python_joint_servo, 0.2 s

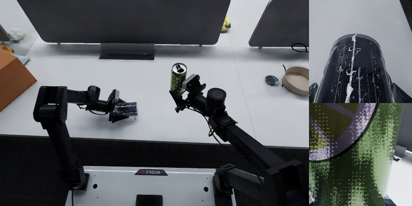R joints 21 62 33 22 -26 -4, 327 -110 237, 69 71 -15, 71 -70 -1, 58. L joints -2 115 60 -23 67 66, 344 135 36, 5 -93 -37, -97 -14 22, 87. Camera -139 -45 833, 55 4 -83, 3 -100 -3
right.servo_j([0.362, 1.082, 0.569, 0.386, -0.454, -0.074])
right.gripper.move(0.058)
left.servo_j([-0.031, 2.001, 1.039, -0.401, 1.175, 1.154])
left.gripper.move(0.087)

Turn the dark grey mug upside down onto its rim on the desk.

right.gripper.move(0.046)
left.servo_j([-0.053, 1.935, 1.064, -0.490, 1.059, 1.170])
left.gripper.move(0.088)
